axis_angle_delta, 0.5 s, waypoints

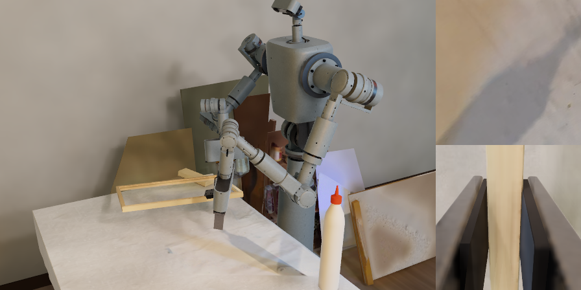R 317 40 79, 1 19 -98, 100 -7 0, 12. L 456 351 108, -3 -28 -96, -47 -84 26, 84. Camera 945 1679 875, -32 -88 -34, -94 34 0

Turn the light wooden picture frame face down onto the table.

right position: 3.1 0.1 2.2; rotation: 1.00 -0.06 0.02 15.4; gripper: 0.0
left position: 0.1 -3.5 0.4; rotation: -0.54 -0.31 -0.78 17.3; gripper: 7.8
